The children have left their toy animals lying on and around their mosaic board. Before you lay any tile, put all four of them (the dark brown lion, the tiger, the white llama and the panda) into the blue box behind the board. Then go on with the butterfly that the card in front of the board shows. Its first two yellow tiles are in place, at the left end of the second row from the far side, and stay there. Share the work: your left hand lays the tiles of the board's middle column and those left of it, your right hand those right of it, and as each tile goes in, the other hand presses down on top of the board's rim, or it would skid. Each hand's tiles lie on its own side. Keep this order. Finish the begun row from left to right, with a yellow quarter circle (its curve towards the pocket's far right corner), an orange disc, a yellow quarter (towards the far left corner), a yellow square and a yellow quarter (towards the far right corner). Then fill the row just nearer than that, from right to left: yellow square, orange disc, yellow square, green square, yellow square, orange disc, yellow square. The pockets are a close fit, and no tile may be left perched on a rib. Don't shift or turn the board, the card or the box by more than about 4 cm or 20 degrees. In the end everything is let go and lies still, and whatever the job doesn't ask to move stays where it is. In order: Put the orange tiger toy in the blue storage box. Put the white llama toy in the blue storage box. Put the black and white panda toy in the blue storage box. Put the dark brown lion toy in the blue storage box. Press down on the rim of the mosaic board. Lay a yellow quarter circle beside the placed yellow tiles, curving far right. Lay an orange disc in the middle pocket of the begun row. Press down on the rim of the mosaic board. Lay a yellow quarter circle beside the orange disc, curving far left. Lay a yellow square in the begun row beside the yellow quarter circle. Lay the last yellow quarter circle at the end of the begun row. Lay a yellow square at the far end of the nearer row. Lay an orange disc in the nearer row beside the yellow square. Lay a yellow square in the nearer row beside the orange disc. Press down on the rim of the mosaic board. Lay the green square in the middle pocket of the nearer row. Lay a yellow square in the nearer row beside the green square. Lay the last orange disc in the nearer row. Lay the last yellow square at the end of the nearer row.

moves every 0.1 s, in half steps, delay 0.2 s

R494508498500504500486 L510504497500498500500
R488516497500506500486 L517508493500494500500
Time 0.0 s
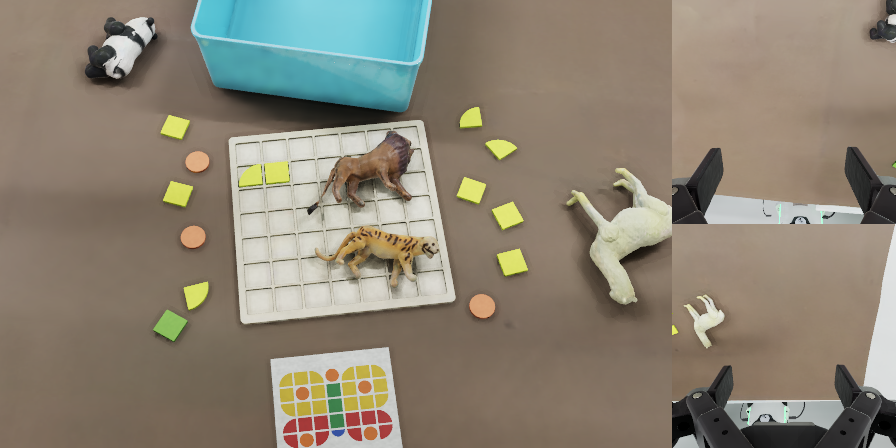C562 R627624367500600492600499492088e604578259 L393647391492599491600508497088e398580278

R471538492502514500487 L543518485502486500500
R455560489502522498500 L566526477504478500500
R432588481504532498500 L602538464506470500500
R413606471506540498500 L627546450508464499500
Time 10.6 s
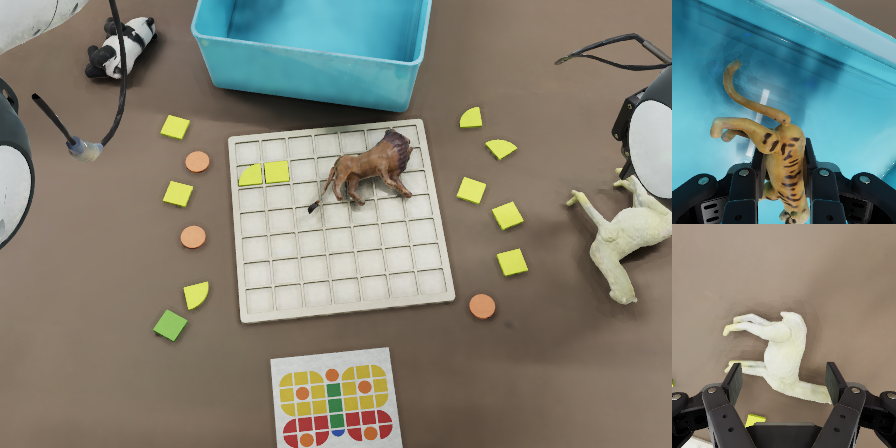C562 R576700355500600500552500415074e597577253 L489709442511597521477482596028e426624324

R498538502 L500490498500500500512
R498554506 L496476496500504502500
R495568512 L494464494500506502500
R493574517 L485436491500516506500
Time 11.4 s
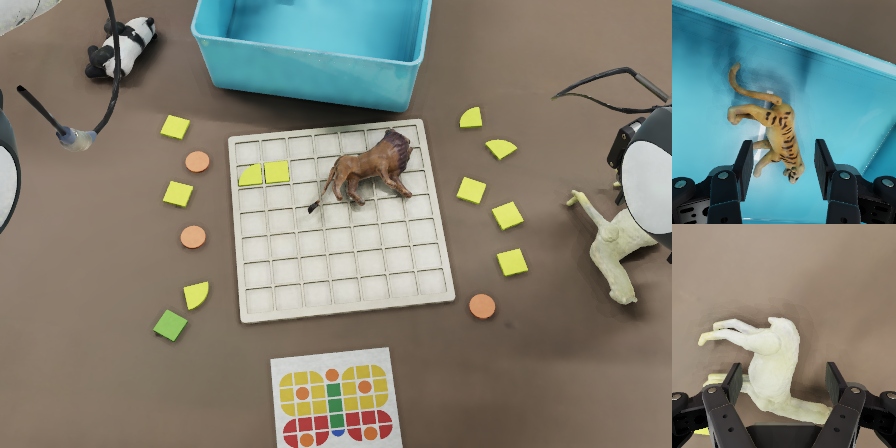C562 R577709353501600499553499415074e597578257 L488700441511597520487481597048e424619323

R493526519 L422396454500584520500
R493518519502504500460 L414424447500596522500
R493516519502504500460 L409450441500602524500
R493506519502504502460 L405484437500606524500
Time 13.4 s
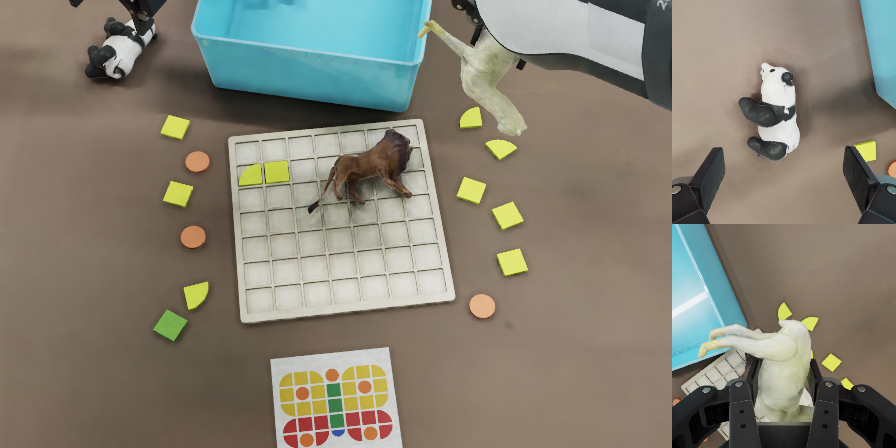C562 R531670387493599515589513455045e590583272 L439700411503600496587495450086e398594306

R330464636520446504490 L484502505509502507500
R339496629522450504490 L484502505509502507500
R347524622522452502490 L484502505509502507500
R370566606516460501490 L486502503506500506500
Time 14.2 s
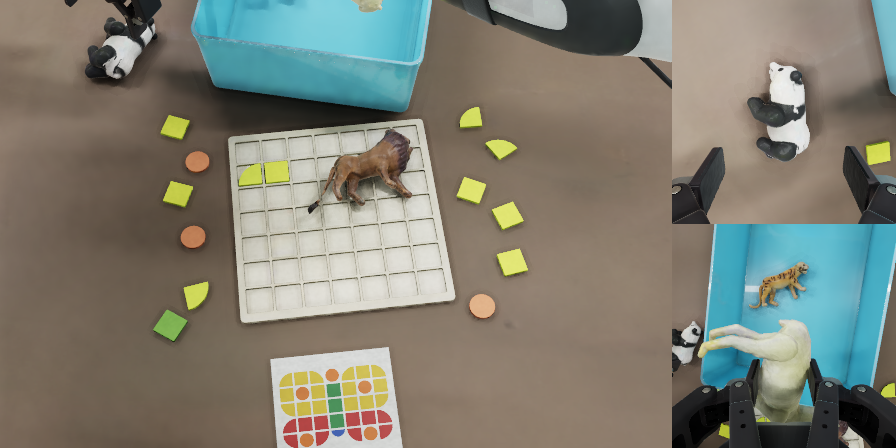C562 R495673415484595528599517500045e576605299 L437700412500600500585500448086e398593305

R468654531496492496490
R476630524496494496490 L504502502
R477610520
R479576518
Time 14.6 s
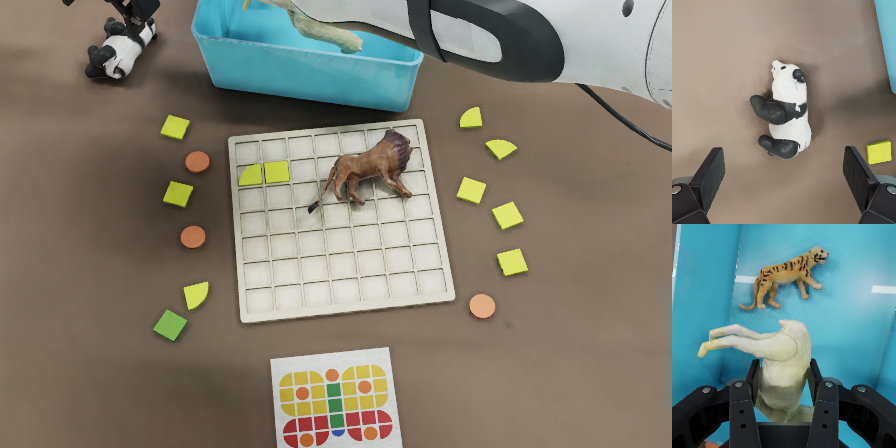C562 R492697417486596523599514502045e571617306 L437700412500600500586500449086e398593305

R479552516
R481530514
R481518512
R483512511
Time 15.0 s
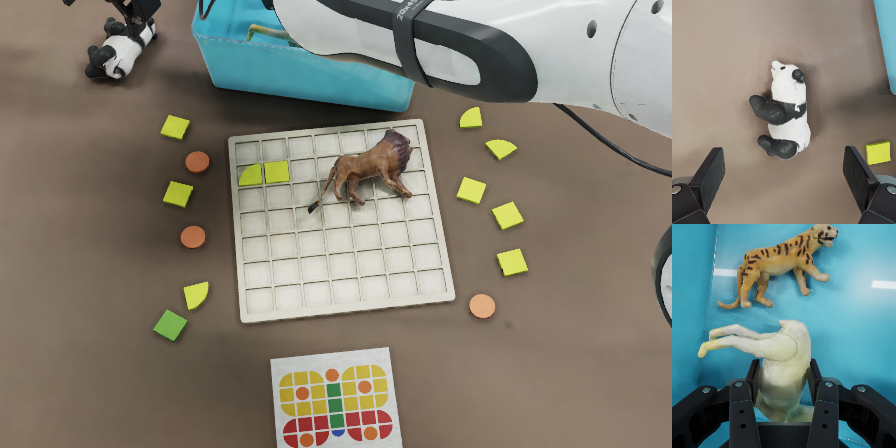C562 R492706418486597521599514502045e570622309 L437700412500600500586500449086e398593305

R483510511
R483510511
R483510511
R483510511
R483510511
R487510509
R490508507
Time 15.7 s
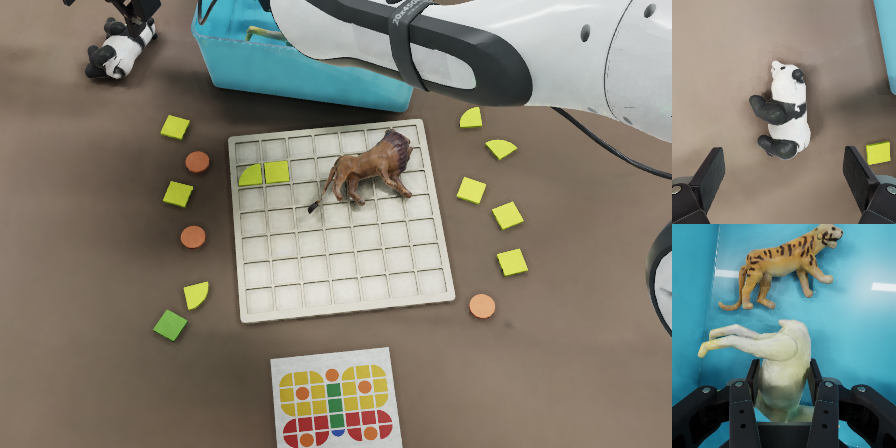C562 R491707419486596522599513504045e569623309 L437700412500600500586500449086e398593305

R496506504
hold
hold
R504498500
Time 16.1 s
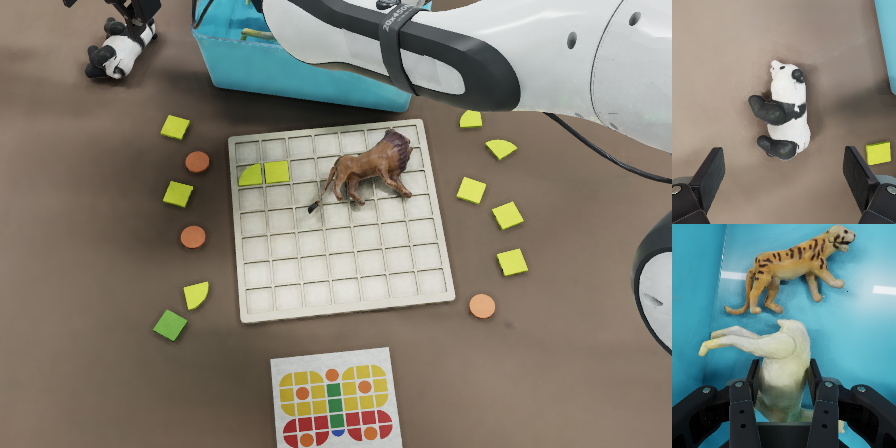C562 R489709420486596523599514504045e568625309 L437700412500600500586500449086e398593305

R504498498
R504498498
R502498496
R502498496
R502498496
R502498496
R502498496
R502498498498500500520 L498506498
R502498498498500500520 L498510498
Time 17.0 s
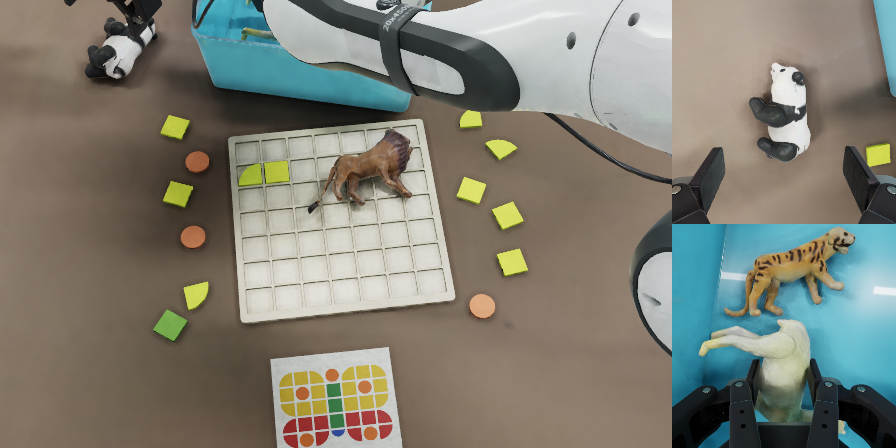C562 R489709420486596523599514504045e568626309 L437700412500600500586500449086e398593305

R502494498498500500520 L498524498
R502492498498500500514 L498538498
R500478496 L498552498
R500464494496502500500 L498562496
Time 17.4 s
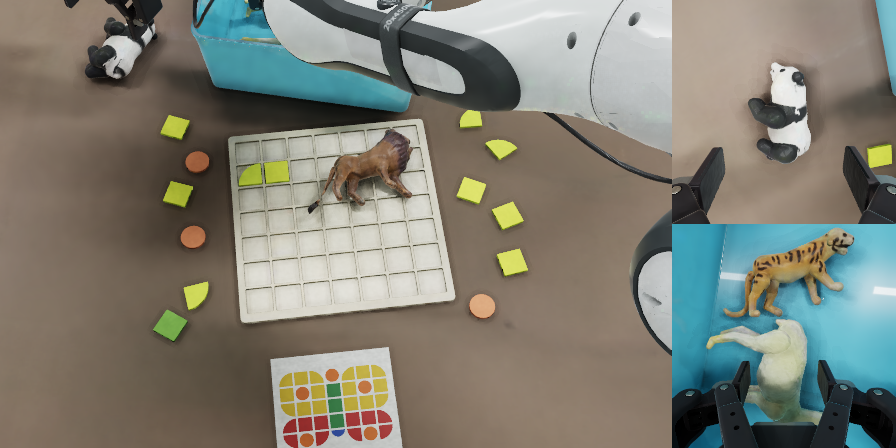C562 R489708420486596524599514504064e568625309 L437702412500600500586500449086e398594307

R503436486496504500500 L496562494
R506410477494506500500 L493560492
R517390457492514503500 L493544492
R527380438488520503500 L491532493
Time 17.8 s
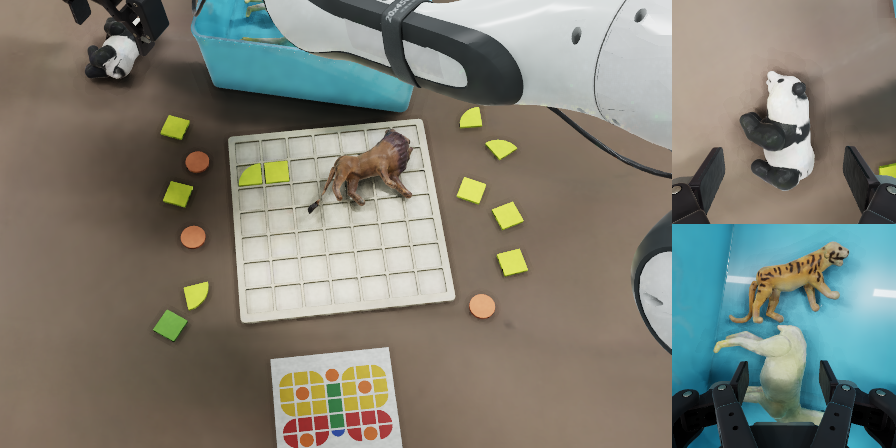C562 R489704421485596525599514504064e568624309 L438710412501600499586499448086e397597309

R545388406484532505500 L491516493
R563404379479542508500 L491506493
R582442347475552508500 L491502493502498502460
R599474326471558508500 L491500493502498504460
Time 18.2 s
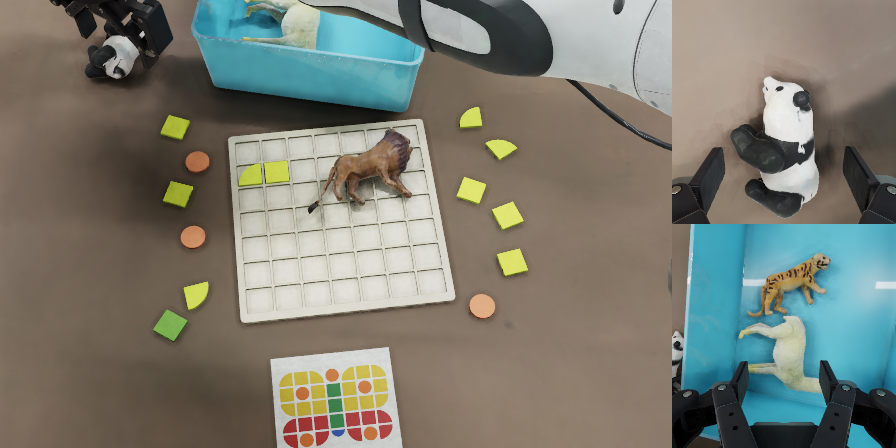C562 R491687417484596524598518495064e571614304 L438715412501600499586499448086e397598312

R604516317473560508508 L491496493500500502460
R605546321475560508508 L493490490500500502460
R592570342478554506508 L496470494502500502460
R582582363482548505500 L498454494502502502460
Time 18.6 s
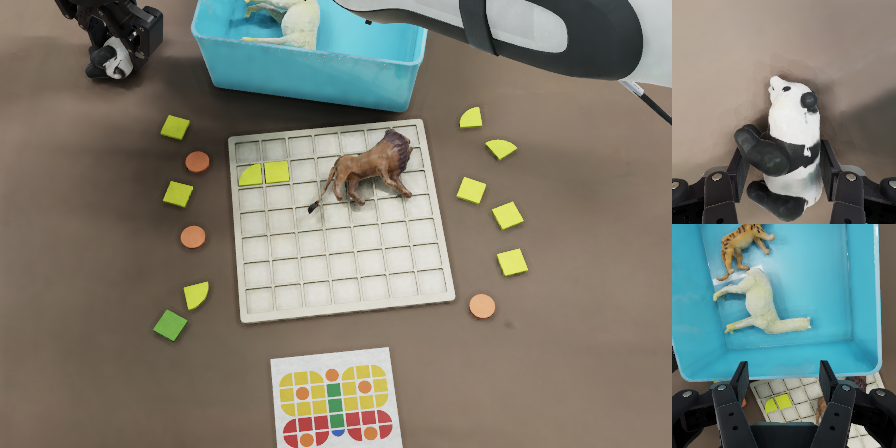C562 R501681399483597515592521467068e579598292 L437715412501600500586499449051e397598311

R560580397488536503500 L506422502504506500460
R544574424492528503500 L515398507504510500460
R530552450496520502500 L529366516506520498490
R519534466498514502500 L544342525506528496490
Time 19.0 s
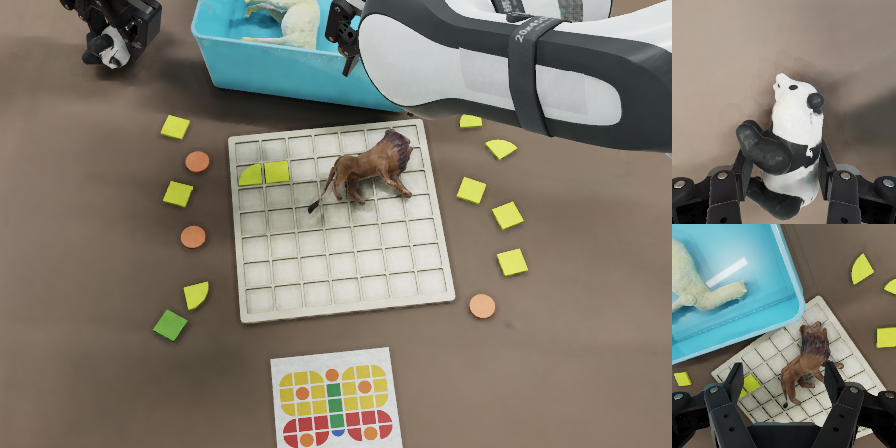C562 R511694381484598510583519447072e584589282 L438709414500600503586502448049e398596309

R514512477498510502500 L561328537509536491490
R511500483498508502500 L574322546511540489490
R509496485498508502500 L589336559515548489490
R509494485500506500500 L598352569517554489490
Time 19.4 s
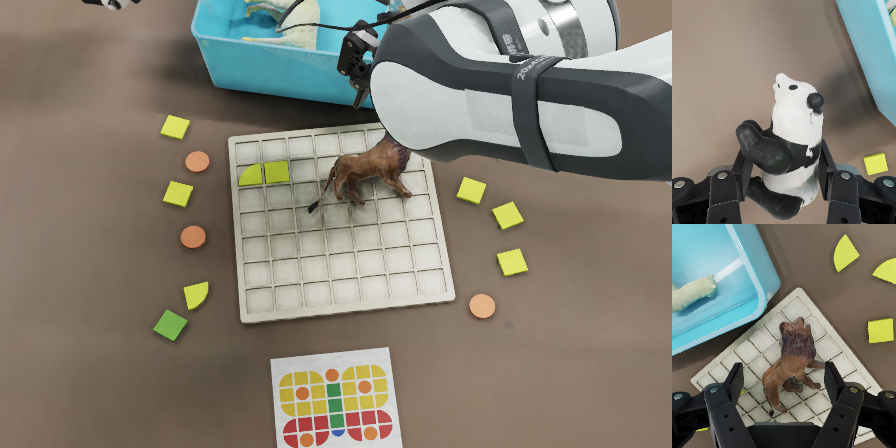C562 R512699379484598509581519444072e584588282 L443689419500599510579506439049e400593305

R509494485500506500500 L613384582525562490490
R509494485500506500500 L622410597529568492490
R509496485 L635448616540574497490
R507496487 L643474633548578500490
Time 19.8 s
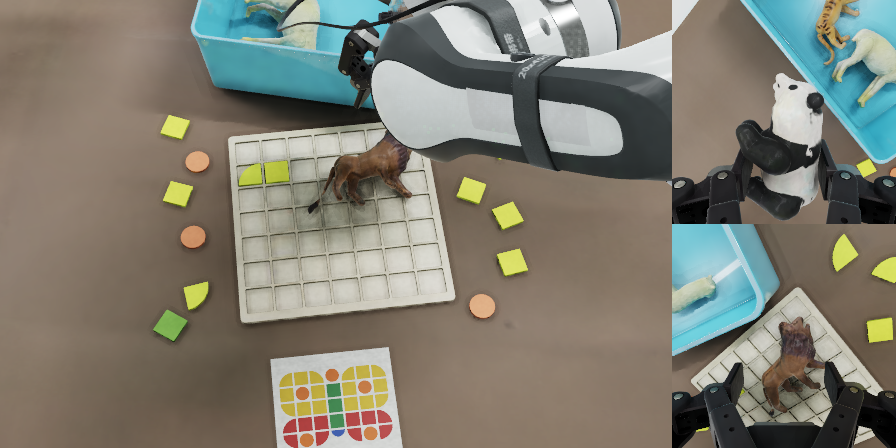C562 R513699378484598509580519443072e584588281 L459665430507597524558516420049e403594306

R505498492 L639512634546572502490
L630536626544568505490
L605568610535554507490
R496502504 L582590596529544508490
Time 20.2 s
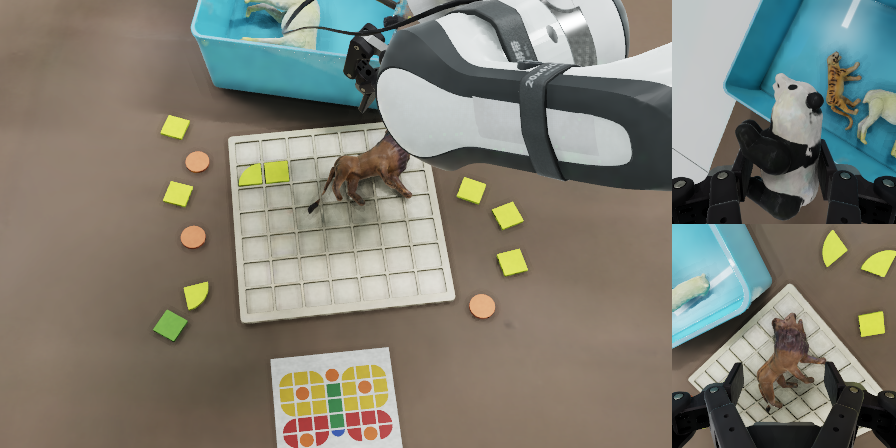C562 R514698377484598510579519442072e585587280 L477663444516590541530536411049e407601313

R496502504 L550620574517530507490
R496502504 L530640556506522506490
R494502504 L511644541500512506490
R494502504 L501638534496508504490
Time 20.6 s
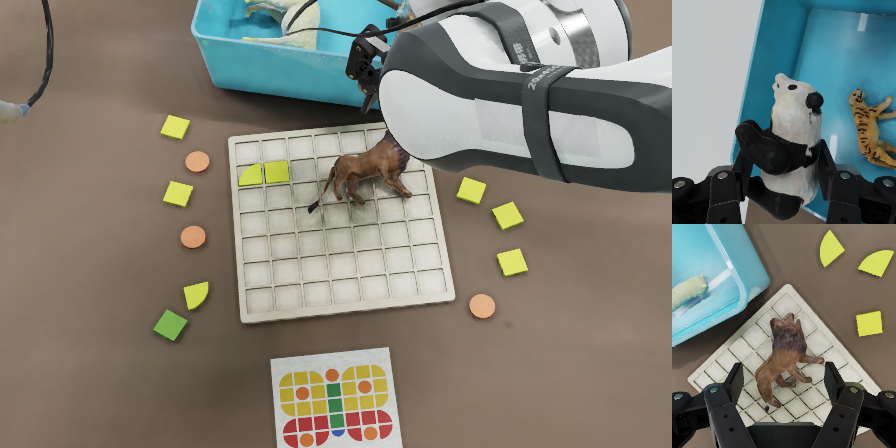C562 R514698376484598510579519442072e585587279 L490682455522585548508547412049e413615324

R494502504 L498614528
R494502504 L496592526498504502490
R494502504 L496558524
R494502504 L496536524
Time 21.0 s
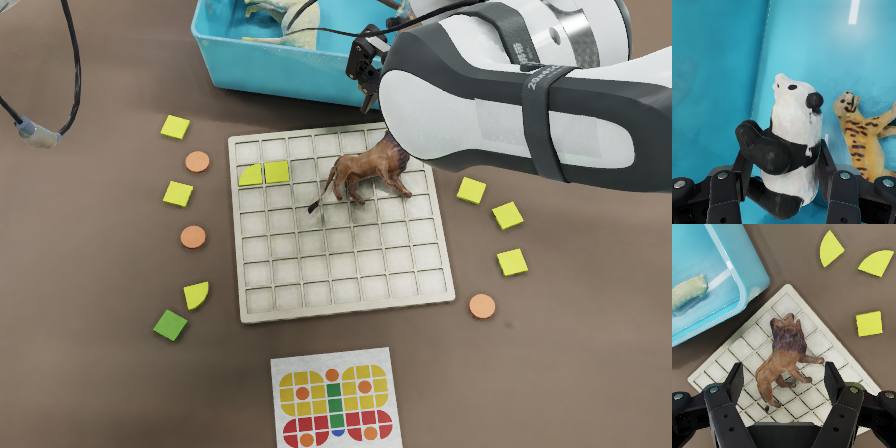C562 R514698376484598510579519442072e585587279 L491703456521587545505545411049e415625328

R496502504 L496514524
R496502504 L494504523
R496502504 L494498523
R496502504 L494496521
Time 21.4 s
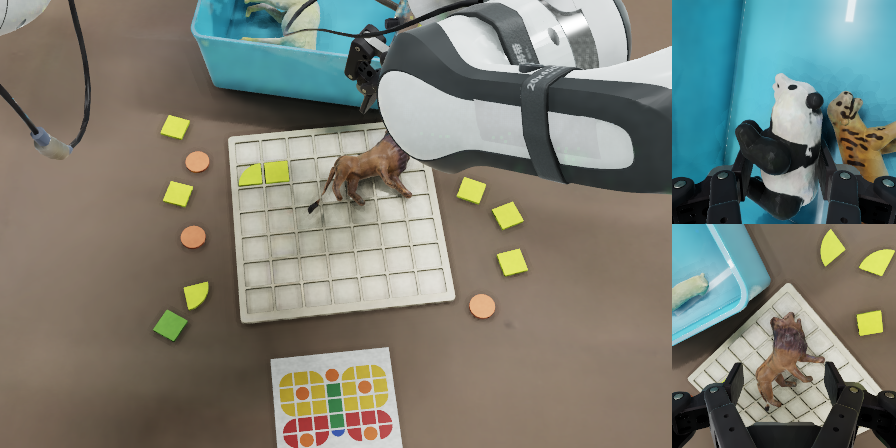C562 R514698376484598510579519442072e585587279 L491709456520587544504544410049e416629330

R498504504 L494494521
R498504502 L494494521
L494494521
L494494521
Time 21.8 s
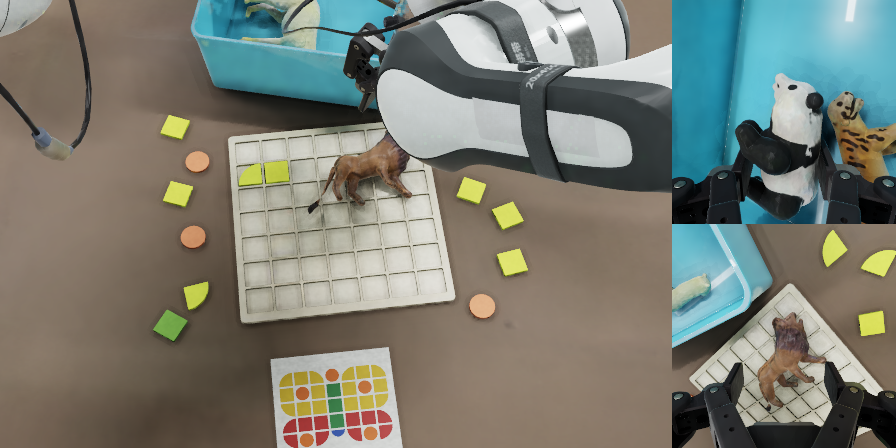C562 R514698377484598510579519442072e585587279 L491709456520587544504544410049e416629330

L493496519
L495500514
L498502506
hold
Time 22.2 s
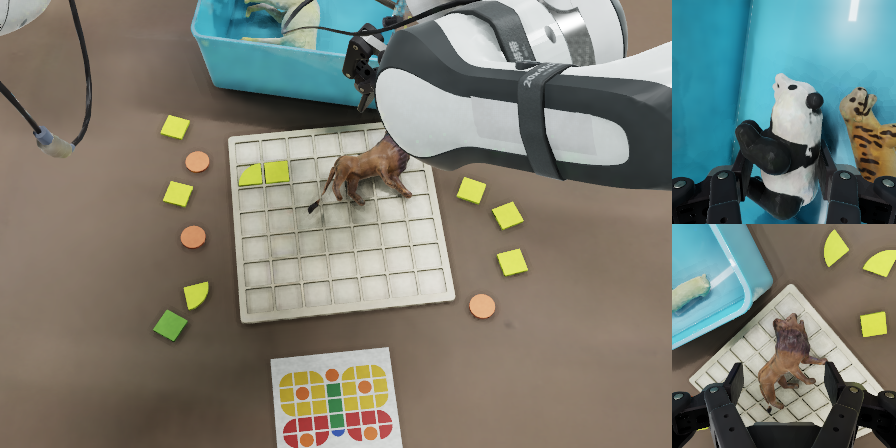C562 R513699377484598510579519442072e585587280 L490708459521587545504546411049e416630330

hold
L502496496
L504496496
L504496496
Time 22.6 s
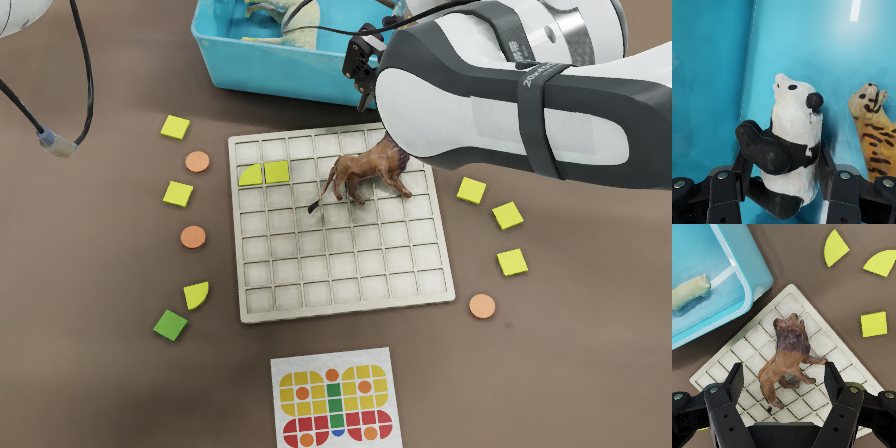C562 R513698377484598510579519442072e585587280 L490709459521587546504546411049e416631331

L502498496
L502498496
L500500496
hold
L498500496
R502504500500500494500 L498500496498500500520
R502508500499500490500 L498498496498500500520
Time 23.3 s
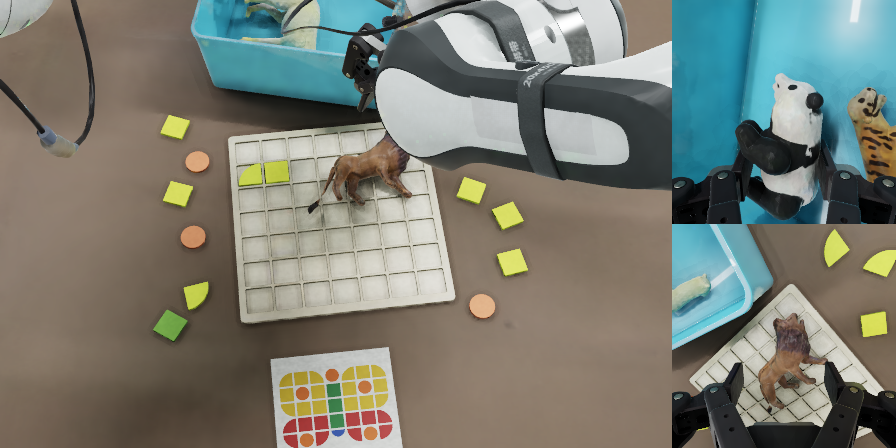C562 R513698377484598510579519442072e585587280 L491708459521586546503546411049e416631331

R504524500499502484500 L498494498498500500520
R504536502500502478500 L498490498498500500513
R504554506500502476500 L495478492498496498500
R503566508500502474500 L495470486496494498500
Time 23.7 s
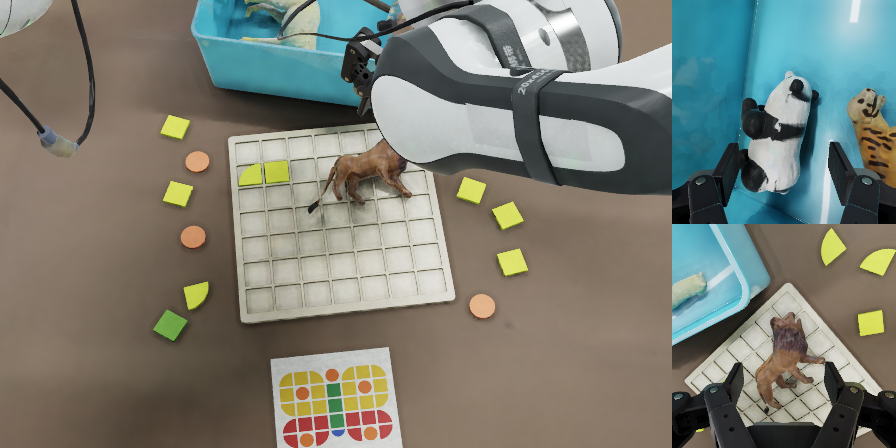C562 R514700376488599510580515442072e583588281 L491708459521587545503546411069e416631331

R503568510500502478500 L487454463490486495500
R501566512499502482500 L479442441483478493500
R503550512499500488500 L469430406477466488500
R505536514499500492500 L456422377471456486500
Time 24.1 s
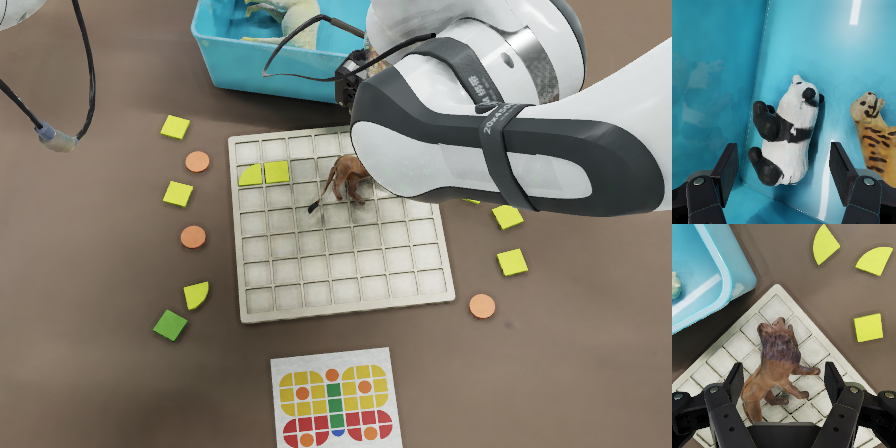C562 R513709375498600510581507441072e580591284 L491703458522587544508544410069e416626329

R505520514 L442420342465446487500
R505510512 L430420319459438487500
R505504510504502496460 L422430301457430489500
R503502508504502496460 L416438294457426491500
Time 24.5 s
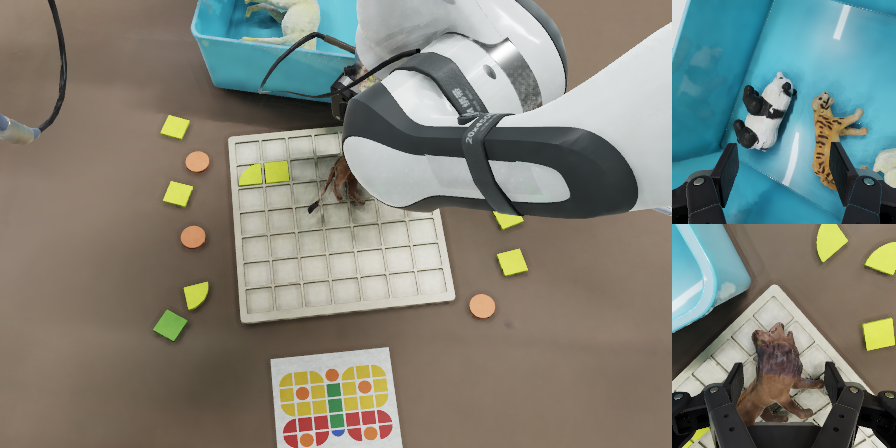C562 R514713376500600508581505441072e578593287 L489690443522591535531528409069e412611320

R503496508504500496460 L414460290457422493500
R505490508504500496460 L412478290458420495500
R504472502500500498460 L412502290460418499500
R504450500500500498460 L412520292460416501500
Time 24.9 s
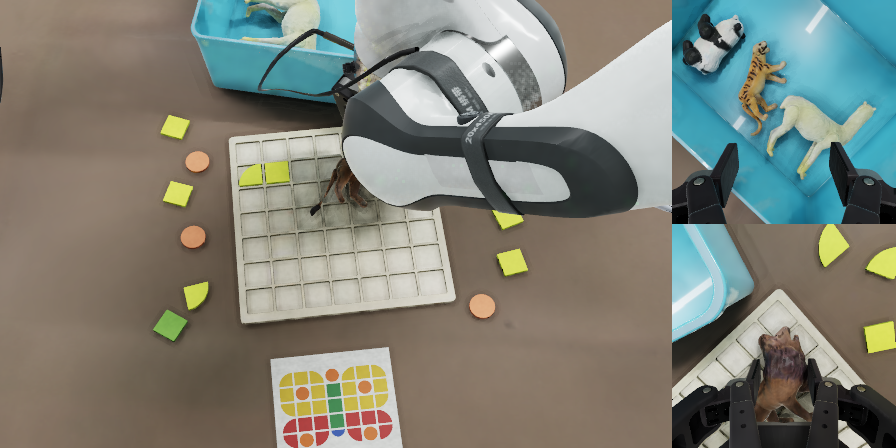C562 R513712377500600509581505441044e578593287 L483680419519596522559507419069e408595305

R506410500500500498460 L412536294462414505500
R506374496 L412544296462412507500
R506338494 L412550298465412511469
R503318492500494500490 L412552300465412513469
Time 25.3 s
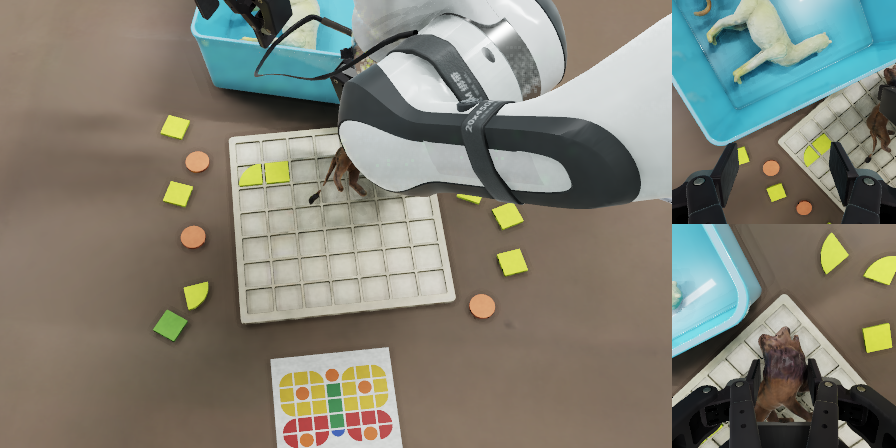C562 R513707378501599510580505441044e579592285 L475682390514599506585491448069e407584286

R499324508500480502490 L413556308469414516471
R496340524502468502490 L416556316471416518486
R488378557506448504490 L425556339475426520500
R483410586508432503490 L433554359479436520500
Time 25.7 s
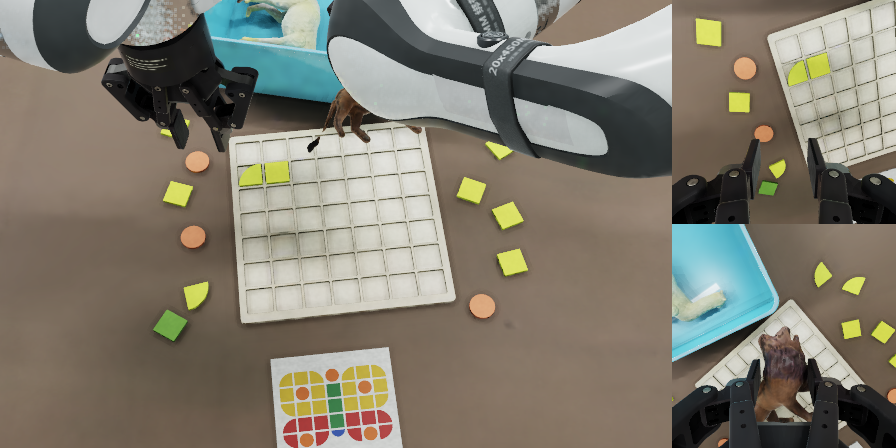C562 R513679381502599513584506446044e581588279 L465690359510599489599490492038e408579269

R477450620512412501490 L447548392485450515500
R469480649516398499490 L457544415491460513500
R463510665520392494490 L468534446495470508500
R458528678523390492490 L475528468498478506500
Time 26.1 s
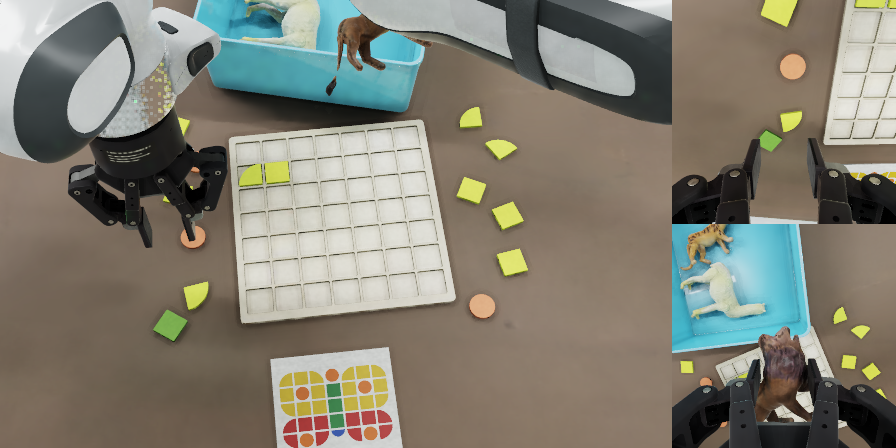C562 R512666392497598519597508477044e581589281 L460697343506598481599496515038e408578259

R459556668523402492490 L481518483502484506500
R462574653523412492490 L485512491504488504500
R468604627517430493490 L488508495504490504500
R474622606515442493490 L488506495504490504500
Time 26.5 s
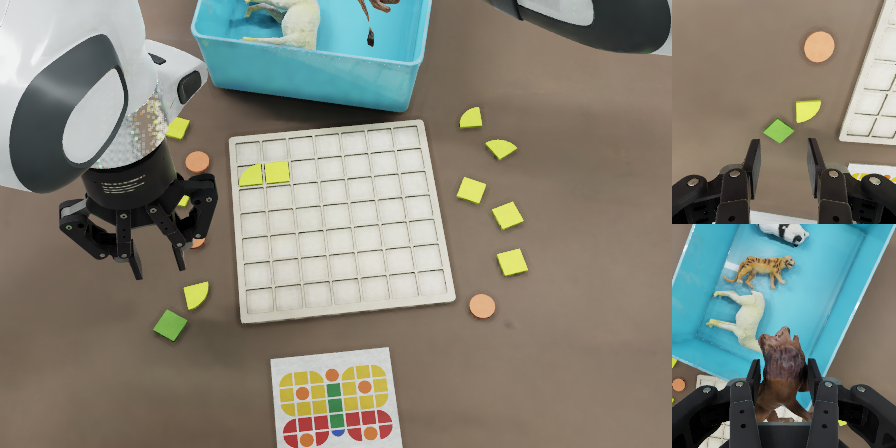C562 R507672416489596526594501535044e578602297 L457700338505597478598499522038e409578257

R480632578510458495490 L488506495504490504500
R483634560508470497490 L488506495504490504500
R487616543504480500490 L488506495504492502500
R491596533504486500490 L490502497504496502500
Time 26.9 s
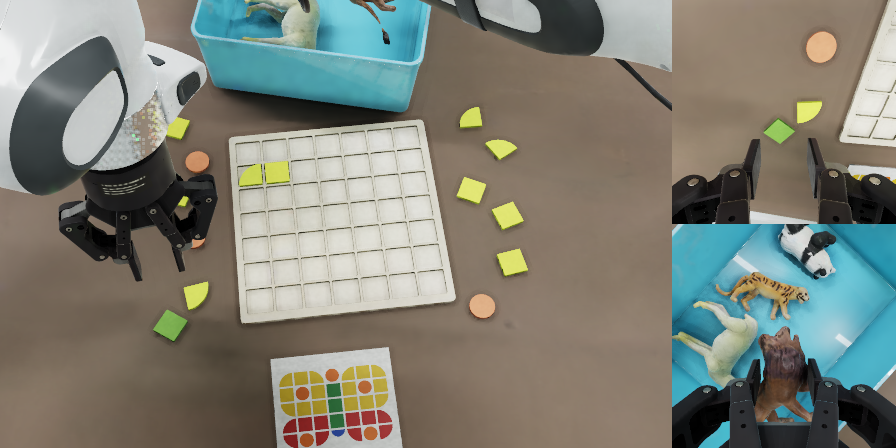C562 R505690426487595527583495555044e575615307 L457700338505598479597500523038e409578257

R492562527504490500490 L494500496
R494538523506492502490
R493516519506494502490
R495504516506494502490
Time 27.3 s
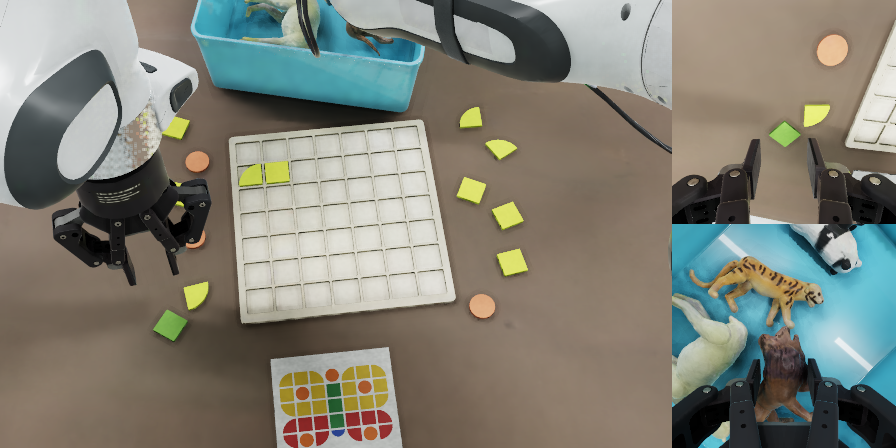C562 R504708429487596526580495560044e574624311 L456701338505598481597501526038e409578255

R497498514504496502490
R497496514
R499496514
R499496514
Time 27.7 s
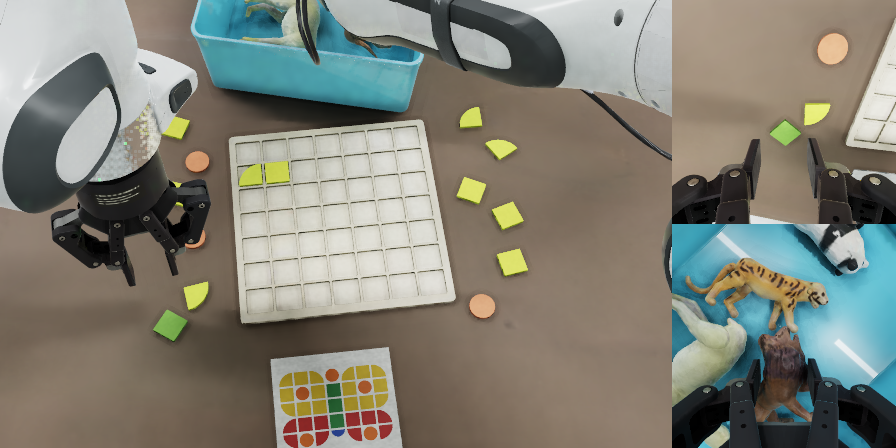C562 R504709429487596526580495560044e574625312 L456701338505598481597500526038e409578254

R499496514
R499498514
R499500510
R498500506
hold
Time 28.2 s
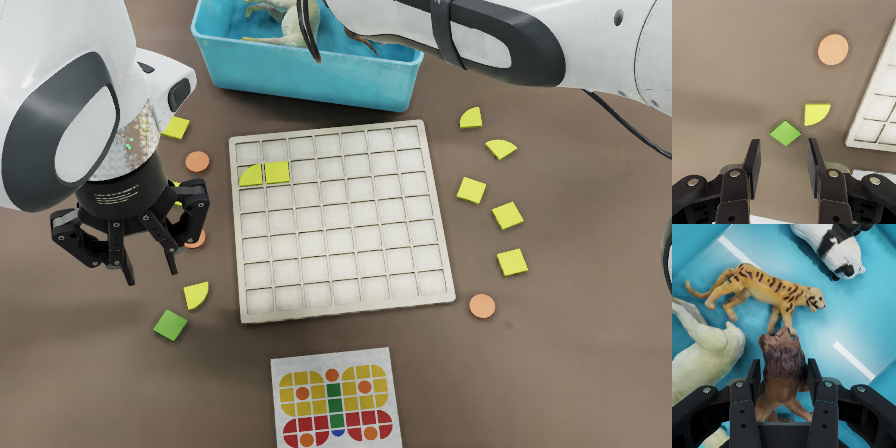C562 R503708431486595528579494561044e574626312 L456701338505598481597500526038e409578254

hold
hold
hold
hold
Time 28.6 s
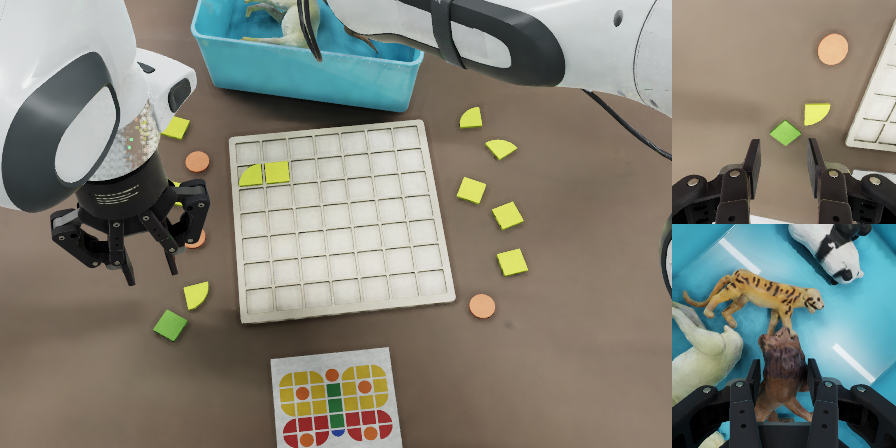C562 R503708431486595528579494561044e574626312 L456701338505598481597500526038e409578254

hold
L502498504
L502498504
L502498504
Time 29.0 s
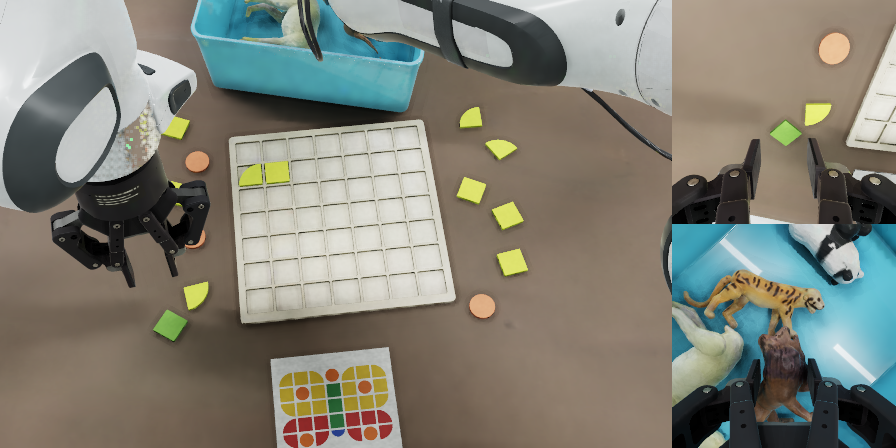C562 R503708431485595528579494561044e574626312 L456701338505598481597500526038e409578255

L502498502
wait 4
R502500500500500498520 L500500500502506498500
R502500500500500498520 L502502500502512498500
R502496500500500498520 L504504500506526494500
R500492500500500500515 L506506500509540489500
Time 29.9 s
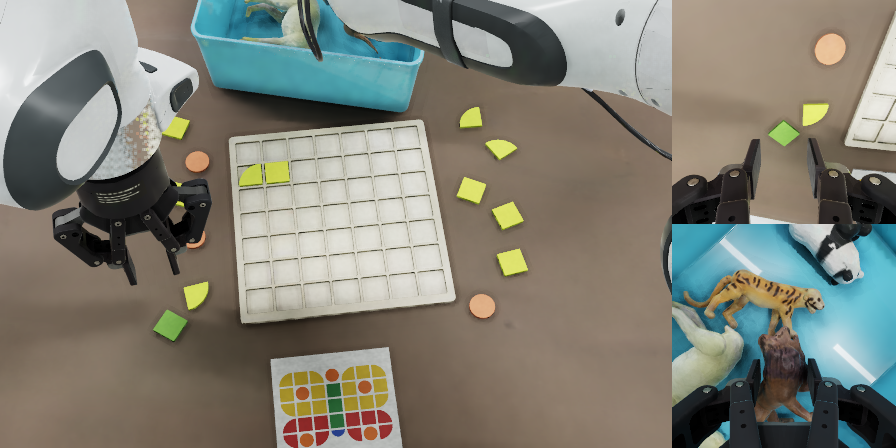C562 R503708431485595528579494562050e574626312 L456701338505598481597499523038e409578255

R502478494 L508510497515560485500
R503466486498502500500 L506516496519574481500
R508442467496504502500 L505518492525590480500
R514422447492508505500 L505520490529602480500
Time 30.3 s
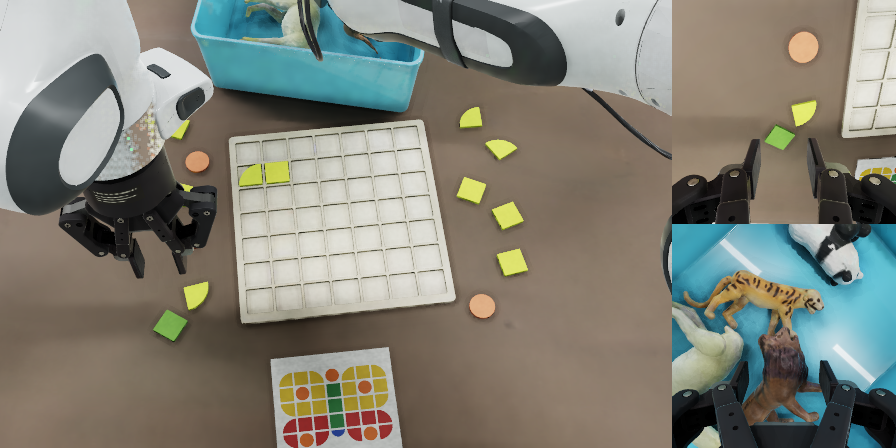C562 R503708431485595528579494562064e574626312 L458701339507598484600493501038e408578255

R523404412487514507500 L505516488533608481500
R533392381481518510500 L503514488535610483500
R542388346477522512500 L501512488537606487500
R551388324473524512500 L499510488537602489500
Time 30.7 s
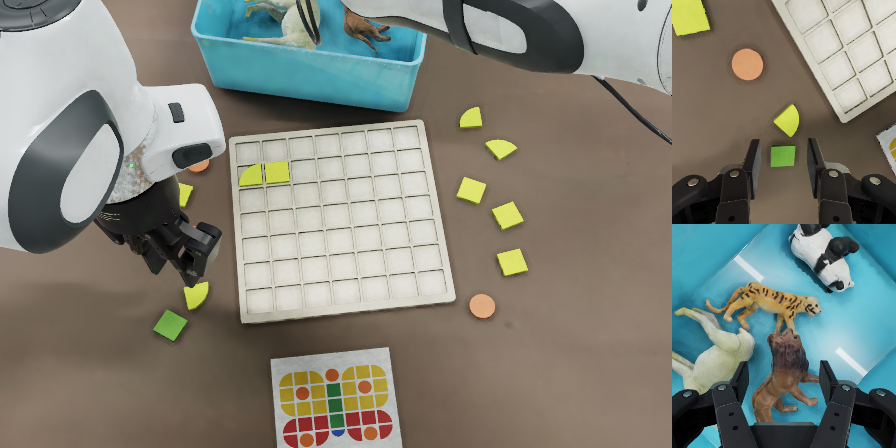C562 R502696427482594528580498560064e577617308 L462705339514599492581484443038e406578255

R559406307471526510500 L497514486535588491500
R565426298471528510500 L495516486532576494500
R566464294471530510500 L493520487524556498500
R566496294471532510500 L491524489520542498500
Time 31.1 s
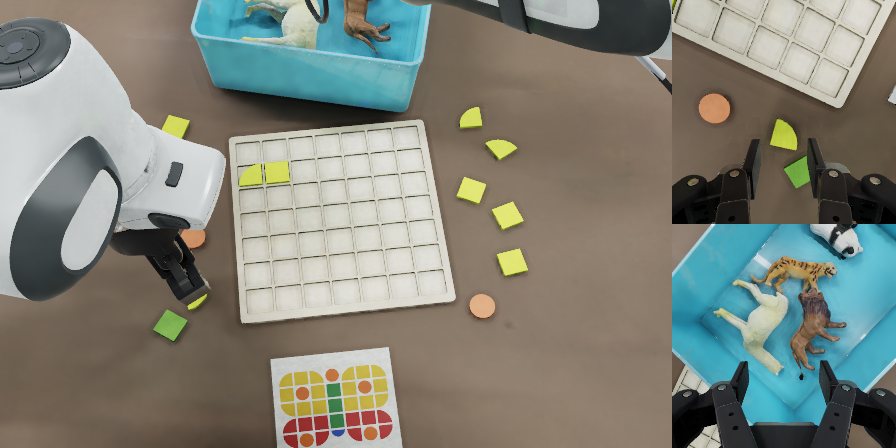C562 R505679408476595520585511552064e584599295 L464709339518598500543492410038e405577254

R567534298471532510500 L491524493512524499500
R565558306473534510500 L494526494508512499500
R564580313475534510460 L494524496504506500500
R562590319477534510460 L496520498
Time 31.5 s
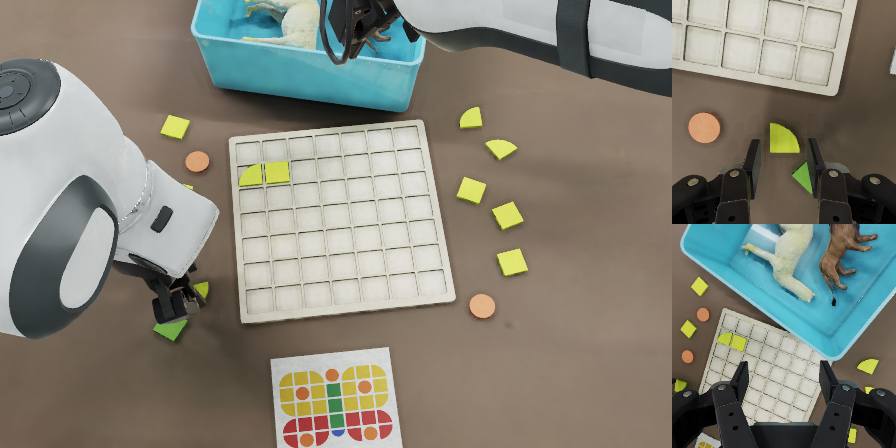C562 R509679384472596509588522541064e589587280 L463712338519598504528498404038e404577255

R561594327479532510460 L498516498
R559592335481530510460 L498512498
R557584357485526507466 L498508498
R553578376487524507478 L498506498
